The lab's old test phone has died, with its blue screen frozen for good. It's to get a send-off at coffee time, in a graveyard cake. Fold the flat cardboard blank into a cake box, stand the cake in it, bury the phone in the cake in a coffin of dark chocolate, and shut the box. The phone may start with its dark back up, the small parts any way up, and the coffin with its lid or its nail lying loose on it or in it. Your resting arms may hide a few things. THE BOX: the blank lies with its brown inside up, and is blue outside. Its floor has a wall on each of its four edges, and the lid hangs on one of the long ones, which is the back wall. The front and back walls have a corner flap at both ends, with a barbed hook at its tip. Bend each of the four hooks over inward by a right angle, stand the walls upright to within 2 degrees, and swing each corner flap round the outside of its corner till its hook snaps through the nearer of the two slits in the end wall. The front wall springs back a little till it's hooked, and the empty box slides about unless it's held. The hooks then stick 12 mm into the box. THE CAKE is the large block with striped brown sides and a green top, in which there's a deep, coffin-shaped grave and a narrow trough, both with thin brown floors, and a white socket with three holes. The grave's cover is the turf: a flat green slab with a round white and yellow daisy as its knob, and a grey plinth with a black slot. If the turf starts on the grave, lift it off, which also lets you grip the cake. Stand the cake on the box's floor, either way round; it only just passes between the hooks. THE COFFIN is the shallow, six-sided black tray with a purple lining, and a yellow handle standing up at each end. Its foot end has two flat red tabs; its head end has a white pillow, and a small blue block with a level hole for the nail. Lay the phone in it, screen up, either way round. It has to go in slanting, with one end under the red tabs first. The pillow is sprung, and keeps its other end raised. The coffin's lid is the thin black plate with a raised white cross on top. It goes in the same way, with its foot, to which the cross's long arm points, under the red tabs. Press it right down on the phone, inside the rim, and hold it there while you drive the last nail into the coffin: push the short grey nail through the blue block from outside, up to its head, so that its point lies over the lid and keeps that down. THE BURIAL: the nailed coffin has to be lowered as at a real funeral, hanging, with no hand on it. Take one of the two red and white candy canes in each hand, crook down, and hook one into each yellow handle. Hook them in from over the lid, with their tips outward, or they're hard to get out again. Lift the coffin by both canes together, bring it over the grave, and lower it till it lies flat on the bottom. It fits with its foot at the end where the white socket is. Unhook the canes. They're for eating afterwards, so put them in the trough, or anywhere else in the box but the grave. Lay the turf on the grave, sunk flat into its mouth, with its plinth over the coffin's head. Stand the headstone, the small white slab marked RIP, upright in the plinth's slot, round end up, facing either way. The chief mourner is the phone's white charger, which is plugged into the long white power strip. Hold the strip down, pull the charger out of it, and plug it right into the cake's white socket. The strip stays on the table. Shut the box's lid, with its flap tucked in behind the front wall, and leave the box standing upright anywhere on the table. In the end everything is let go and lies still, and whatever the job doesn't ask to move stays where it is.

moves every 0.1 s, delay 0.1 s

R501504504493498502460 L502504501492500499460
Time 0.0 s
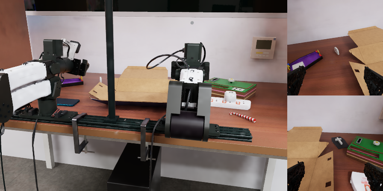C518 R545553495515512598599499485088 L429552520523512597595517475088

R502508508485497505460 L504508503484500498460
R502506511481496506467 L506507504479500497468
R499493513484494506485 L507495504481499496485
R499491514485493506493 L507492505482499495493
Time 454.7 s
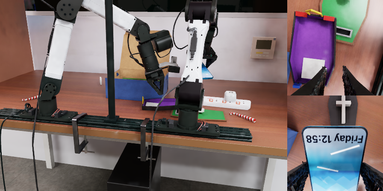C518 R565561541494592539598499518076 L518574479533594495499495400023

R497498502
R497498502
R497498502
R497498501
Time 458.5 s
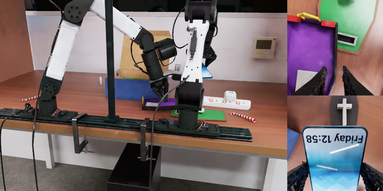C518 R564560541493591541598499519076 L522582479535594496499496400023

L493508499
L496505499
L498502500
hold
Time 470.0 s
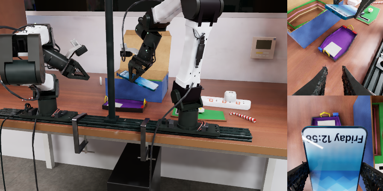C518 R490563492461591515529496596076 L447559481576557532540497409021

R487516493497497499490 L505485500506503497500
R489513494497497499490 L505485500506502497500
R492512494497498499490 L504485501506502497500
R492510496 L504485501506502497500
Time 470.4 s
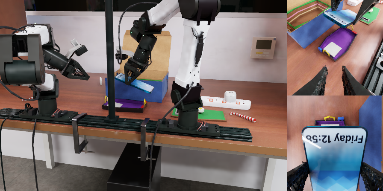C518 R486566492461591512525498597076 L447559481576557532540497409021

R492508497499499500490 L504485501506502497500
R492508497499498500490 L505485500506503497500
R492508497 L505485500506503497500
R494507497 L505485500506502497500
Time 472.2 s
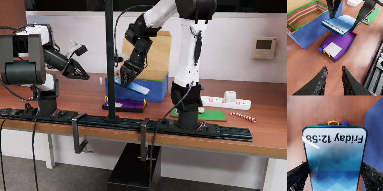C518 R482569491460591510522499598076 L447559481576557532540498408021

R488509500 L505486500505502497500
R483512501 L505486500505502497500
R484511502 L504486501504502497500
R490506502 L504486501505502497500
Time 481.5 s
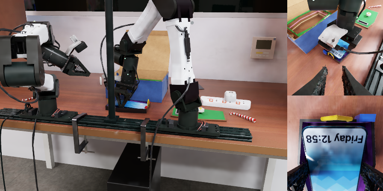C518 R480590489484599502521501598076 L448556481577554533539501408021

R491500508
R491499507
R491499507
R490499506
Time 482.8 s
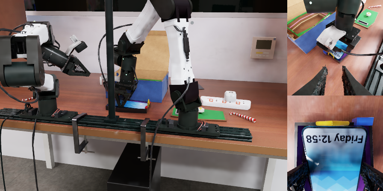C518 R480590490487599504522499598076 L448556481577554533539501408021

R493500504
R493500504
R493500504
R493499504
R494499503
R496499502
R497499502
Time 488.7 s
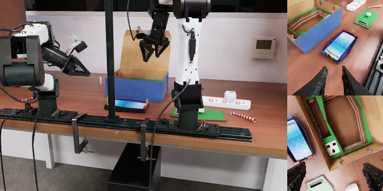C518 R508547516480595525559491580084 L448556481577554533539501408021

R529481524508508508500
R519485518507505506500
R519491518506505506500
R521495521506506507500
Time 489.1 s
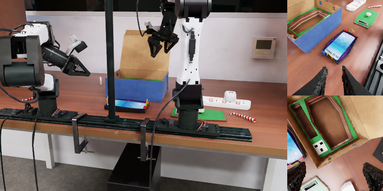C518 R517543522479592533567489573084 L448556481577554533539501408021

R529496527506509508500
R520498518504506506500
R518500518504506506500
R521501521505507507500
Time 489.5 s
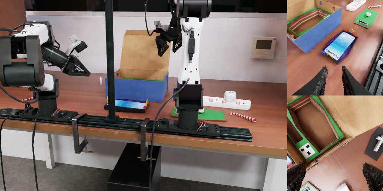C518 R527542530479589541575488565084 L448556481577554533539501408021

R529505526505509508500
R521505517503507507500
R518506517503507507500
R520507520505508508500
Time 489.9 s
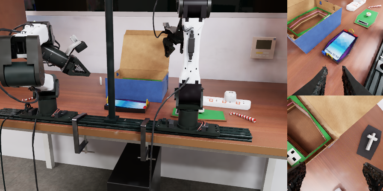C518 R535545537480586547581488557084 L448556481577554533539501408021

R527512524505510508500
R519513514502508507500
R517518511500507507500
R519521514502508508500
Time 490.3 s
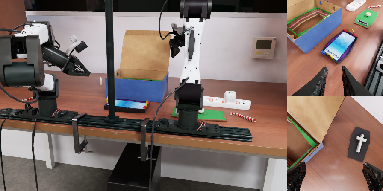C518 R543546545481581555587487548084 L448556481577554533539501408021

R525528517502510509500
R517527507498507508500
R514530505498506508500
R516530510500507508500
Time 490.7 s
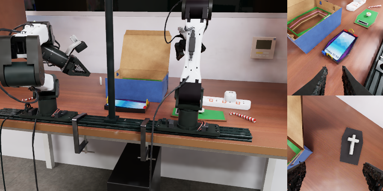C518 R551551552484578561591489539084 L448556481577554533539501408021

R521536512501508508500
R515533504498506508500
R512536502497506508500
R512536506500506507500
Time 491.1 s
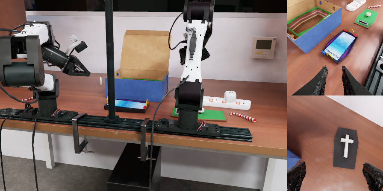C518 R558559558486575565595491531084 L448556481577554533539501408021

R514541507500506507500
R511539500497505507500
R509534498497504507500
R507527500499503506500
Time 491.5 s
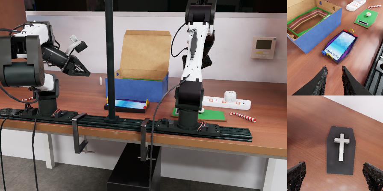C518 R563569562488573568597493525084 L448556481577554533539501408021

R506526500499503506500
R505526497498503506500
R503524496498502505500
R502521495498502505500
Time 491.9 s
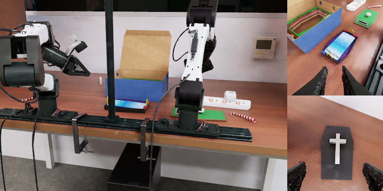C518 R565573565489571569597494522084 L448556481577554533539501408021

R502519495498501504500
R502520494498501504500
R503519494498501504500
R503519494498501505500
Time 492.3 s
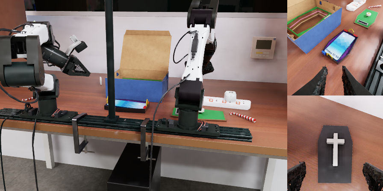C518 R567575566489570570598495520084 L448556481577554533539501408021

R501517493497501504500
R499514493498500504500
R498511493498500503500
R498510493498500503500
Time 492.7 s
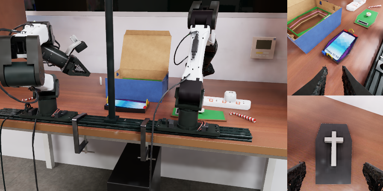C518 R567577566489570570598496519084 L448556481577554533539501408021

R498511493498500503500
R498511493498500503500
R498511492498500503500
R498511492498499503500
R498511492498499503500
R498511492497499503500
R498511492497499503500
R498511492498499503500
R498510493498500503500
R498510493498499503500
R498510493498499503460
R498510493498499503460
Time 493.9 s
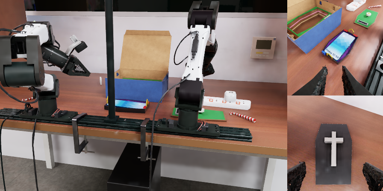C518 R567577566489570570598496519074 L448556481577554533539501408021

R498510493498499503470
R498510493498500503488
R498510493498500502494
R499507495
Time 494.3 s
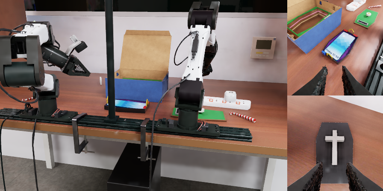C518 R567578565488571570598498519034 L448556481577554533539501408021

R499504497
R500504497
R500504497
R500503498
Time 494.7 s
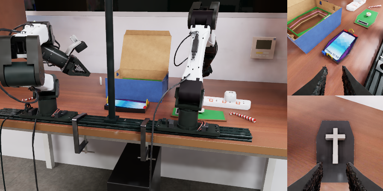C518 R567579565488571569598498519033 L448556481577554533539501408021

R500502499
R500502499
R500502499
R500502499
R500502499
R500502499
R500502498
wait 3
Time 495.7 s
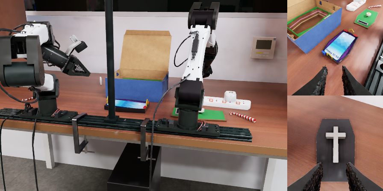C518 R567580564488571569598499519033 L448556481577554533539501408021

hold
R499506507
R498512515
R497516520
R497510523
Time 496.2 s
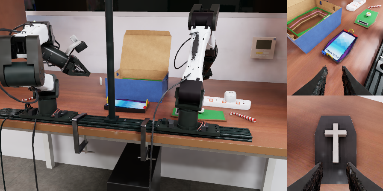C518 R567585565487573567598500519033 L448556481577554533539501408021

R499498522504500499500
R497493522504500498500
R496493521504499498500
R496495520503499498500
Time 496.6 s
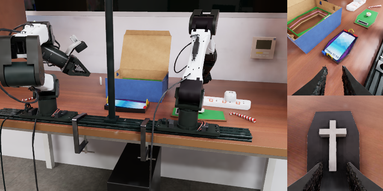C518 R567590569487573567598502518033 L448556481577554533539501408021

R497494516503500498500
R497493516503500498500
R497494516503500498500
R497496517503500497500
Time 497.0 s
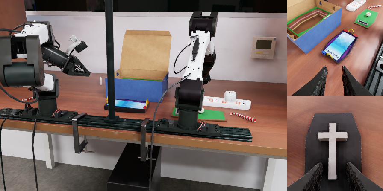C518 R567591571486572568598502518033 L448556481577554533539501408021

R496498516502500497500
R497497513
R497497510
R498497508
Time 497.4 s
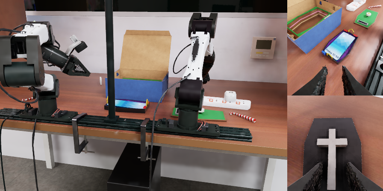C518 R567591573486571569598501518033 L448556481577554533539501408021

R498497508
R498497508
R498497508
R498497507
R498497508
R498497506
R499497505
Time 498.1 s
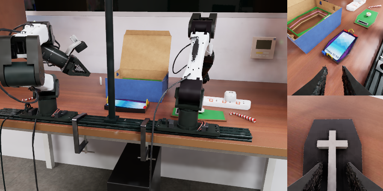C518 R567591574487571569598500518033 L448556481577554533539501408021

R499497505
R499497505
R499497504
R499497504
R499497504
R499497504
R499497504
R499497504
R499497504
R500498503
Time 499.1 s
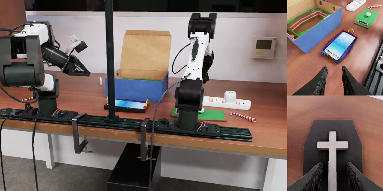C518 R566591574488571569598500518033 L448556481577554533539501408021

R501498502
R501498501
R501497502
R501498501
R501498502
R501498501
R501498501
R501498501
R501498501
R501498501
R501498501501500500467
R501498501501500500467
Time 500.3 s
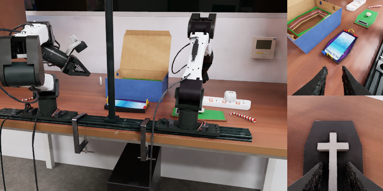C518 R566591575488571569598499518022 L448556481577554533539501408022

R501498501500500500490
R501498501500500500491
R501498501501500500491
R501498501
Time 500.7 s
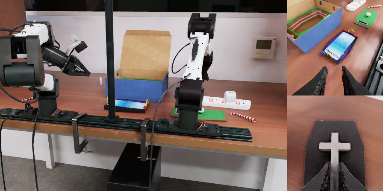C518 R566591575488572569598499518011 L448556481577554533539501408022

hold
hold
hold
hold
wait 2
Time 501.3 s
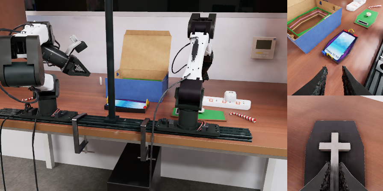C518 R566591575488571569598499518011 L448556481577554533539501408022

hold
R499488499
R499477498
R498466487501497500491
R498456477502495500490
R495457466505491500490
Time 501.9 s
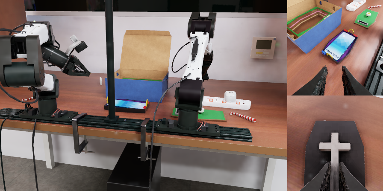C518 R565589572486574566598501519011 L448556481577554533539501408022

R497460460507489500490
R497469459507489500490
R495475459506488500490
R492476458507487500490
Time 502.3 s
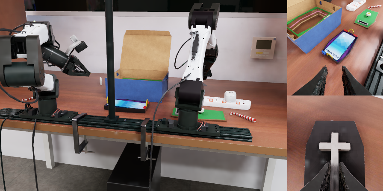C518 R565583560482572567597502524011 L448556481577554533539501408022

R492475459507487500490
R493474459508487500490
R492474458508486500490
R491477458507486501490
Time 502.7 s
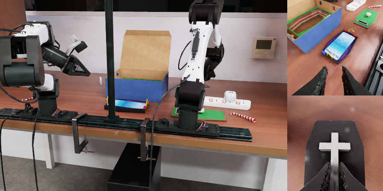C518 R564580545474570566594502534011 L448556481577554533539501408022

R490478457507486501490
R489478456508486500490
R489478457508486500490
R489478458509486500490
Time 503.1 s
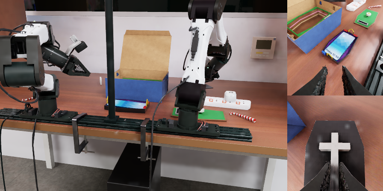C518 R563577531467569564591504542011 L448556481577554533539501408022

R489479458509485500490
R489481459509486500490
R486480460510485500490
R483479459510484500490
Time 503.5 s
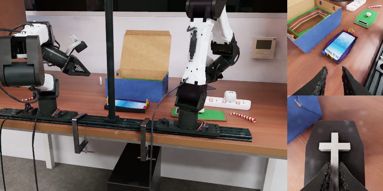C518 R562574517459568561586505551011 L448556481577554533539501408022

R482479461511483500491
R478479465512482500491
R473479466513480500491
R471479469513481500491
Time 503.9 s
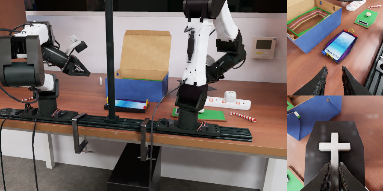C518 R557571506450566556579508561011 L448556481577554533539501408022

R469479472514480500490
R466479474513480500491
R466481477512481501491
R463482479512481501491
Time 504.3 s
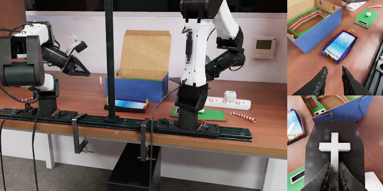C518 R548567496438562548566508575011 L448556481577554533539501408022

R460483479512481502491
R460484480511482502491
R459486482510484502491
R456488484509485503491
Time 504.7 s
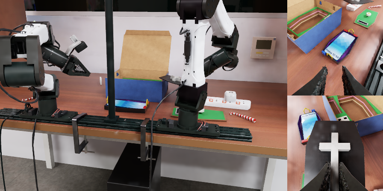C518 R538564489429559539551504586011 L448556481577554533539501408022

R460490486506488504491
R458492489505490505491
R455495491504492506491
R463495492502495507491
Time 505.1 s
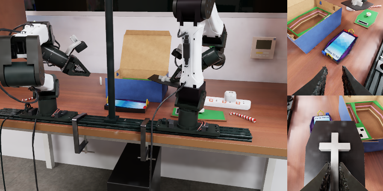C518 R526563486425558530536498593011 L448556481577554533539501408022

R462497494498498508491
R459500498498499508491
R466498495495500508491
R465499492492502509491
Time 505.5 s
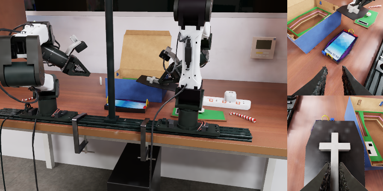C518 R515565487423557528529492595011 L448556481577554533539501408022

R461503496493501508491
R468501492492501508491
R469504490489502507491
R465507494492501505491
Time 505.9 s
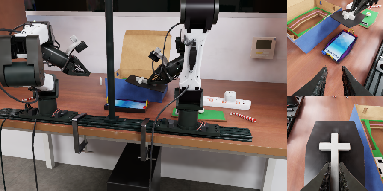C518 R504566489420553527527492596011 L448556481577554533539501408022

R472506492492501504491
R472509491489502504490
R471510495492501503490
R475510494492500502491
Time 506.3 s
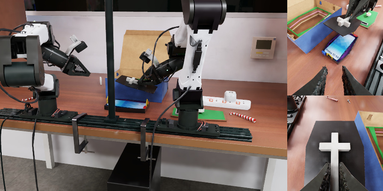C518 R494567490418551526525492596011 L448556481577554533539501408022

R480514492490501501491
R482513494492501500491
R483512494493501500491
R486512494494501500490
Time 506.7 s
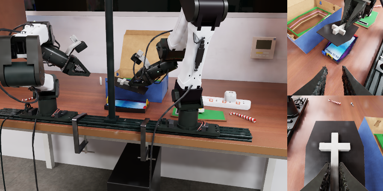C518 R486569491417550523524495597011 L448556481577554533539501408022

R490510494495501500490
R495512494495501500490
R498513494496500500491
R498514493496500499490
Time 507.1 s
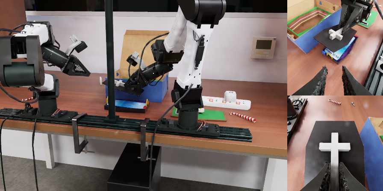C518 R482571491417550523525497597011 L448556481577554533539501408022

R498513492497499499490
R498513492
R499511493
R500508492497500500490
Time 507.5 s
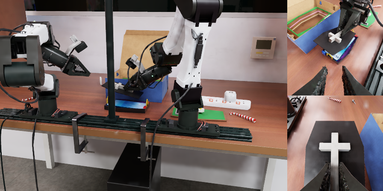C518 R481574491417551522525497597011 L448556481577554533539501408022

R500505492
R500504492
R500504492
R500504493
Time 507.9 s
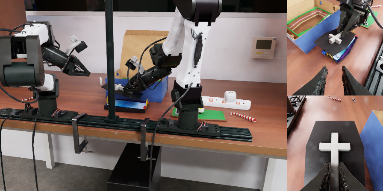C518 R481574491417551523525498597011 L448556481577554533539501408022

R501504493
R501504492
R501504492
R501504492
R501504493
R501503493
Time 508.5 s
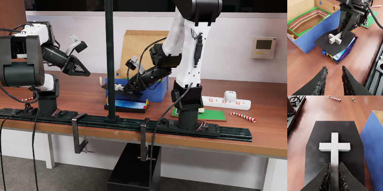C518 R481575491417551522525499597011 L448556481577554533539501408022

R500502494
R500501495
R500501495
R500501495
R500501495
R500501495
R500500496
R499499497
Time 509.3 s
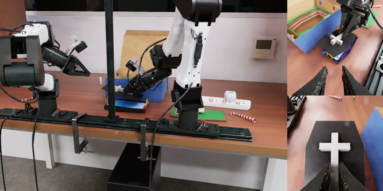C518 R481576490417551522525499597011 L448556481577554533539501408022

R499498498
R499498498
R500498499
R500498499
R500498499
R500498499
R500498499
R500498499
R500498499
hold
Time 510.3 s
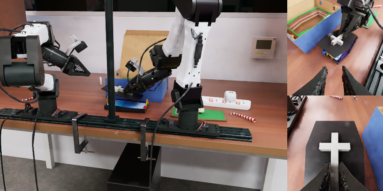C518 R481575490417551522525499597011 L448556481577554533539501408022

hold
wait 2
R499503500
R499506500
R499506500
